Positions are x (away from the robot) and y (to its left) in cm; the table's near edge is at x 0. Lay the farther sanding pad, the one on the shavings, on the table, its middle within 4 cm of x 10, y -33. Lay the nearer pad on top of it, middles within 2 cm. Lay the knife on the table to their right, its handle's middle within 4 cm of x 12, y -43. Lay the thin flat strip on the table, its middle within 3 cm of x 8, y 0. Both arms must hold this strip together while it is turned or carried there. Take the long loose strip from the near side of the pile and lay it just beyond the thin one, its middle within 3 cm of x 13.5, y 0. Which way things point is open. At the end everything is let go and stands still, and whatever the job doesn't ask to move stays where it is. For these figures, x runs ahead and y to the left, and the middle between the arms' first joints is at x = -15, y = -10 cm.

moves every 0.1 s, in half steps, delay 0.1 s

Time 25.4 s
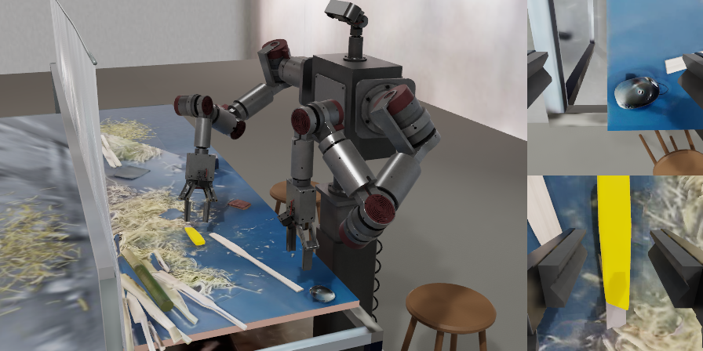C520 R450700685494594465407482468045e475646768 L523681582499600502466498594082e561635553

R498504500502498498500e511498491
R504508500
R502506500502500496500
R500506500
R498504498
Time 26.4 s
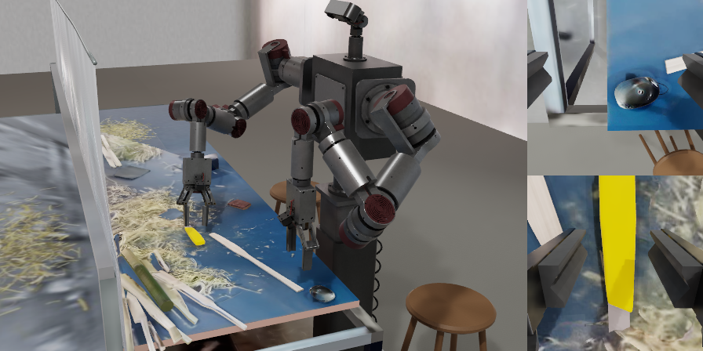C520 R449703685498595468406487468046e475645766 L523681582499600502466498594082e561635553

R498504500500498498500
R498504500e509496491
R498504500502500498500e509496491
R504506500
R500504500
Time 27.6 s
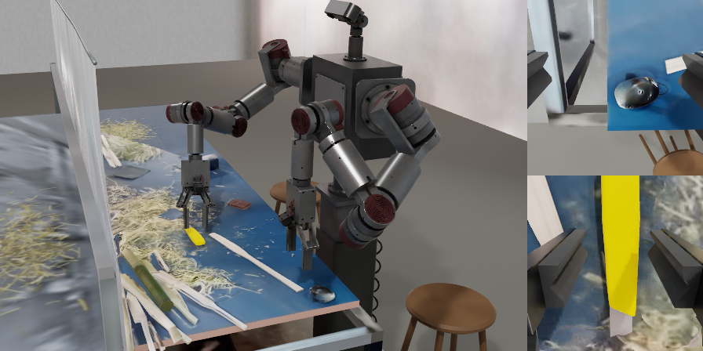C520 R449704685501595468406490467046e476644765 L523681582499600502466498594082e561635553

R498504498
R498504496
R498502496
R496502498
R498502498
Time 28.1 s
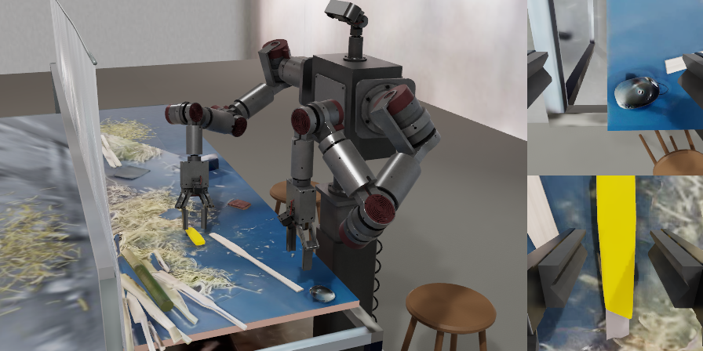C520 R448705685501595468406490467046e476643765 L523681582499600502466498594082e561635553

R500504498
R500504500
R500504500
R500506500
R500506500
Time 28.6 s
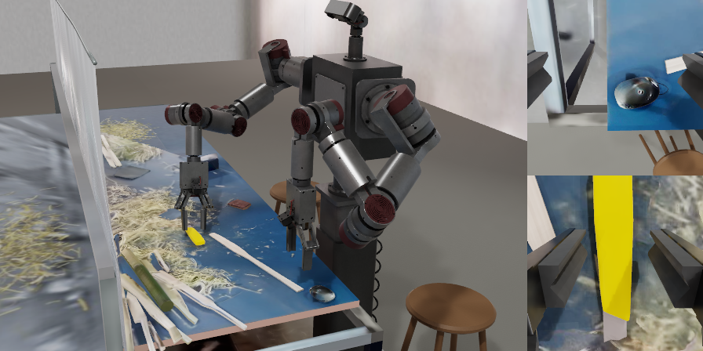C520 R448706684501595468406490467046e476643765 L523681582499600502466498594082e561635553

R500506500e509498493
R500506500e509500493
R504506500
R502506500
R500506500
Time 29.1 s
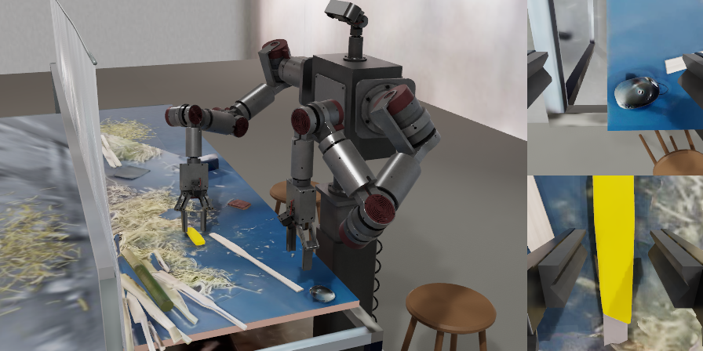C520 R448707684501595468406490467046e477644764 L523681582499600502466498594082e561635553

R500506500
R500506502
R500506502
R500506500
R500506500
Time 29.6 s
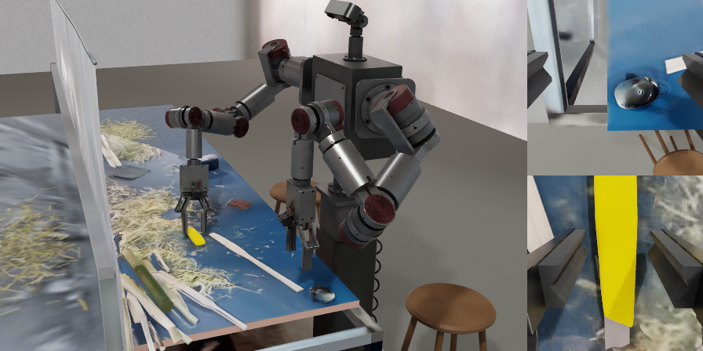C520 R448708684501595468406490467046e478644765 L523681582499600502466498594082e561635553

R500506500
R502506500
R500506500
R500504500
R500504500
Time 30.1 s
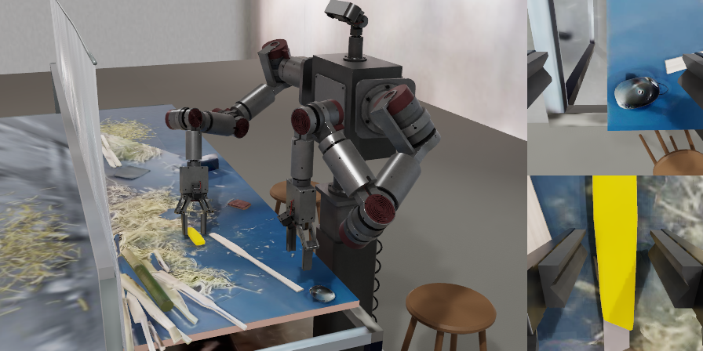C520 R448709684501595468406490467046e478645765 L523681582499600502466498594082e561635553

R500506502
R500506502
R500504500
R502504500
R500504500
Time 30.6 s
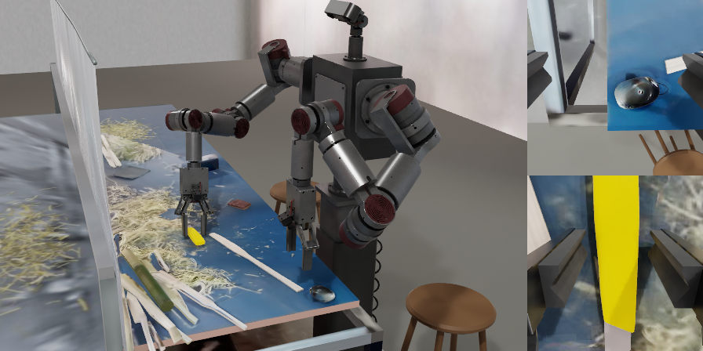C520 R448710684501595468406490467046e478645765 L523681582499600502466498594082e561635553

R500506500
R500506500
R500504500
R500500500
hold
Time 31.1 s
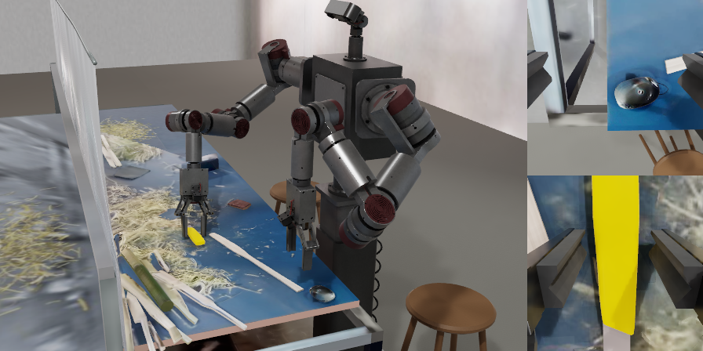C520 R448711684501595468406490467047e478645765 L523681582499600502466498594082e561635553

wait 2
R500496500500500500491
R500494500500500500491
R500496500500500500472
R500500500500500500477
R500498500500500500486
R500500500500500500487
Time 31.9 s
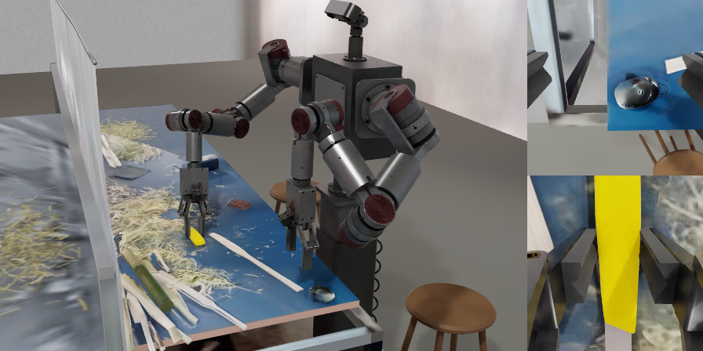C520 R448710684501595468406490467030e478645765 L523681582499600502466498594082e561635553

R500500500500500500487
hold
R500490500
R500480500
R500450498
R500426498
R498450496
R498484498
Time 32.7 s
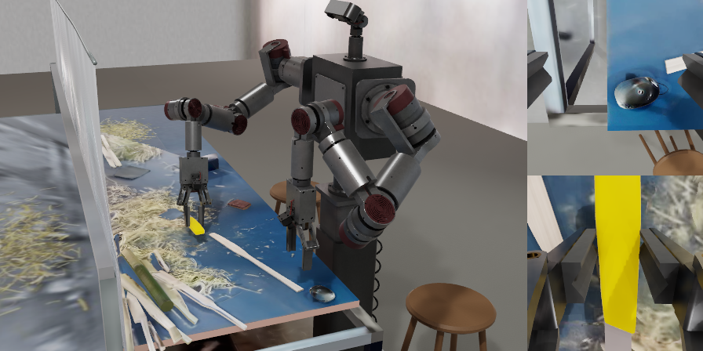C520 R448700684501595468406490467030e476641763 L523681582499600502466498594082e561635553

hold
hold
hold
R499502506500498498490e497506506
R491504529496492496490e485518526
R485506560494482497490e472536554
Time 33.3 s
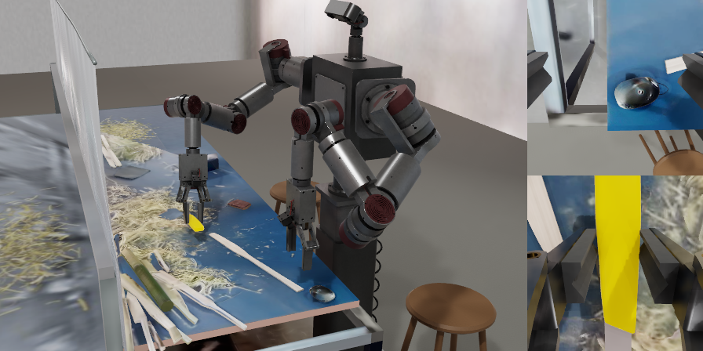C520 R447699685502594467407490465030e475642765 L523681582499600502466498594082e561635553

R483512595491474495490e465548581
R488514626492464497490e462556605
R500518657494456503490e466558627
R517522681497448506490e474554644
R539526699501442508490e485544653
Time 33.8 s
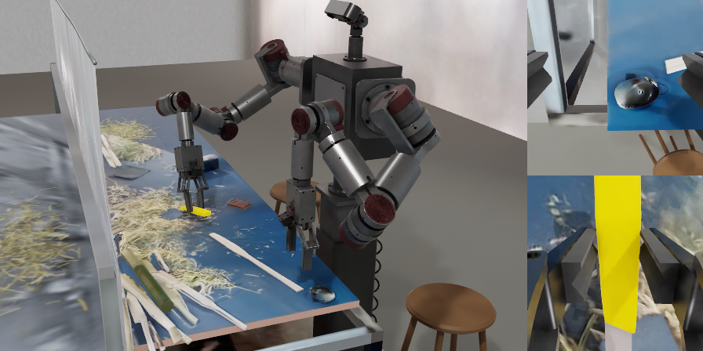C520 R447701715515592463425486435030e467653789 L523681582499600502466498594082e561635553

R554526705505438507490e495530652
R563526700511438505490e504516638
R567518678513444505490e510506618
R555512643510458503490e511500591
R534508589508476499490e508498555
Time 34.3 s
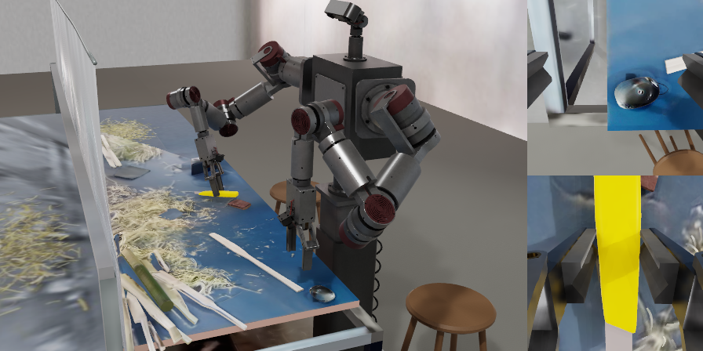C520 R462706759525594479470487406030e466660821 L523681582499600502466498594082e561635553

R512504535504492500490e503498522
R501500508
hold
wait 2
R502508500
R502514500
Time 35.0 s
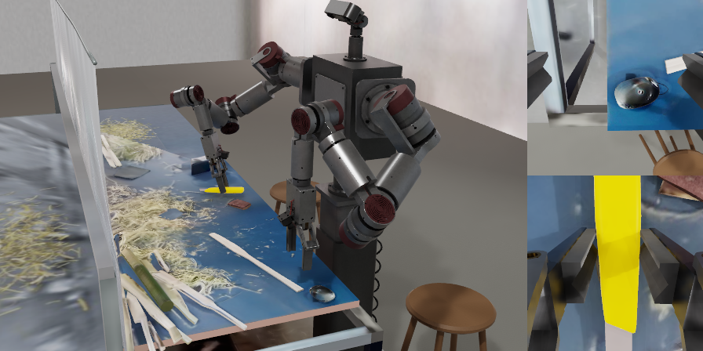C520 R467707770527595485480490402030e468659829 L523681582499600502466498594082e561635553

R500516502
R500516500e492490521
R500508500500500498514e490488517
R498502504502500500512
R500500500500500500509
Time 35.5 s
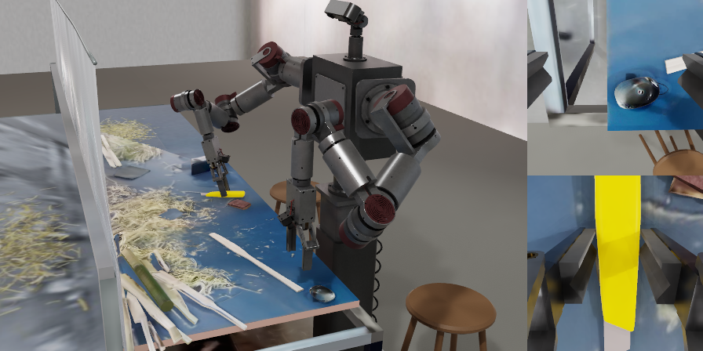C520 R467710771528595485481490402032e468659832 L523681582499600502466498594082e561635553

hold
hold
hold
R500488500
R500476500
R498464500500500500506
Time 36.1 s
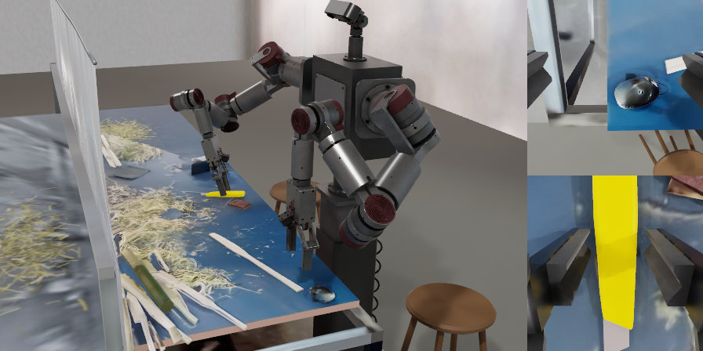C520 R467709771528595485481490402040e467658831 L523681582499600502466498594082e561635553

R498454498500500500506e468472500
R498472498e475476507
R496492500
hold
hold
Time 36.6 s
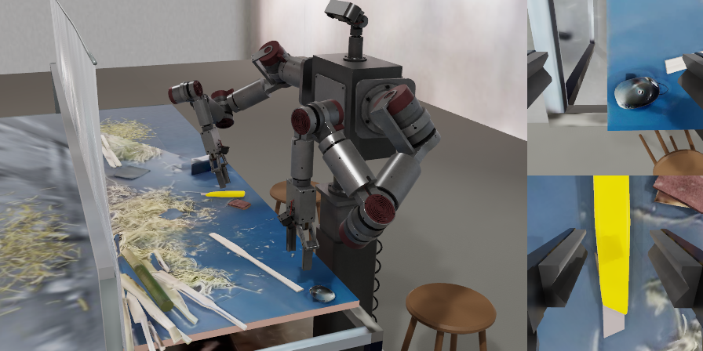C520 R467702771528595485480491402045e463655830 L523681582499600502466498594082e561635553

hold
R496500486498502500500e499502492
R486500451496512500500e499506470
R477502408494524497500e495508440
R472500366491532495500e496508414
R471498338491540493500e499506389
R477498319495542493500e507498372
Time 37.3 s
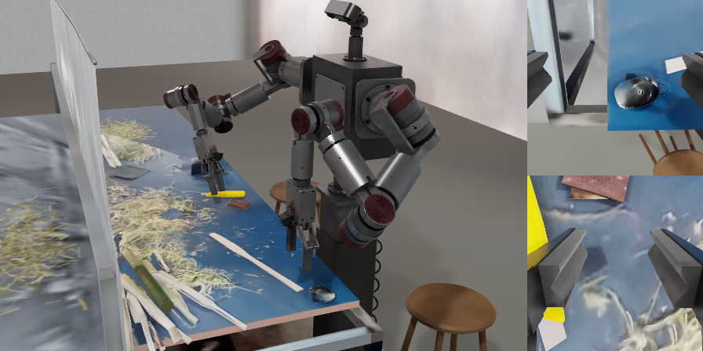C520 R462702754527594477464487408045e462656820 L523681582499600502466498594082e561635553

R491500314499540492500e516488359
R505500314502536496500e528480356
R520504327506534497500e538470361
R532506345508528503500e546464372
R541506370509522505500e551460387
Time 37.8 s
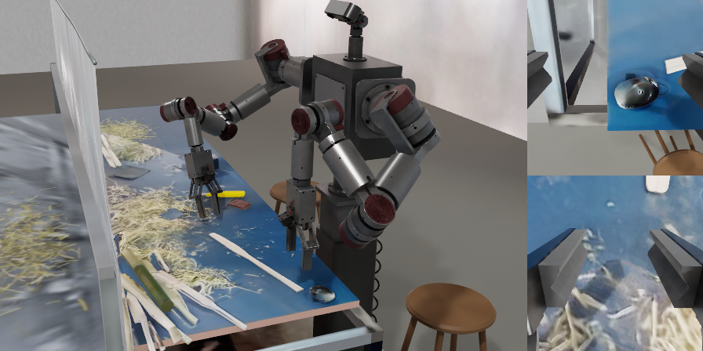C520 R458704707520593468430491430045e467652785 L523681582499600502466498594082e561635553

R544506394509518509500e551462405
R541506421509514511500e548464424
R534504444507506509500e540472445
R522502467505502506500e524482467
R511498487e509494489
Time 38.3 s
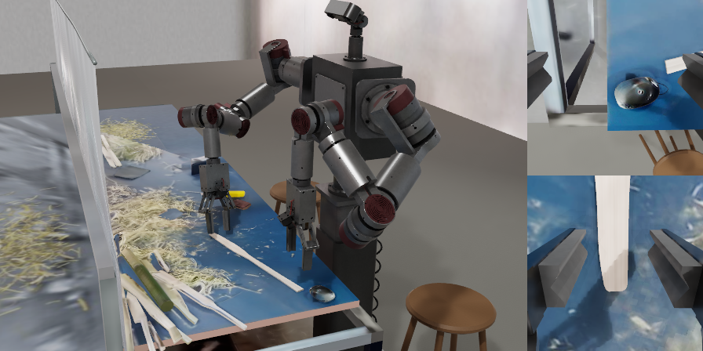C520 R468706682508596474419491442045e479643762 L523681582499600502466498594082e561635553

R504498496
hold
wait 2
L497504506500504500500e496500502
L487514526500518500500e487502508
L473526547500534500500e474502517
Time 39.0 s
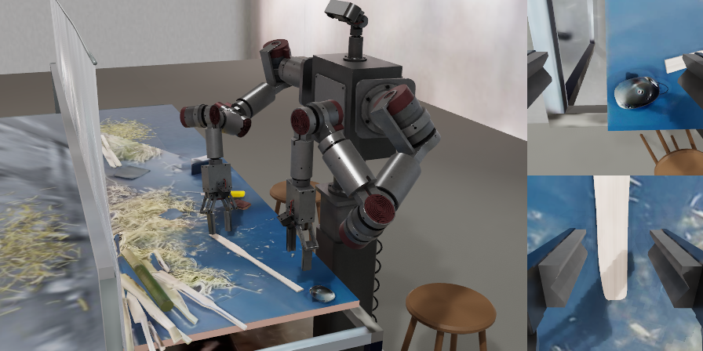C520 R468706681507596474419490442045e480642761 L522681582499600502467498594082e560635553

L464536571500548498500e461502525
L462546589500560498500e452502534
L461552601502568500500e450504540
L466558607500574500500e449504544
L474560606498574502500e449502546
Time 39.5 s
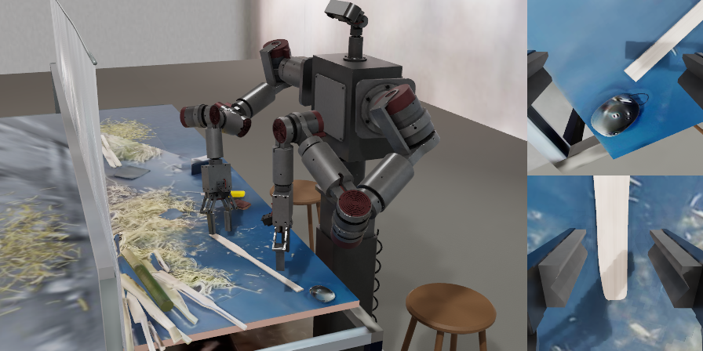C520 R468706681507596474419490442045e480642761 L513693604501600502523498597082e549635562

L481558601498572502500e453500548
L490554590498566502500e457500545
L495546575498556502500e466498540
L498534557498542500500e473498531
L500520534500524500500e484500520
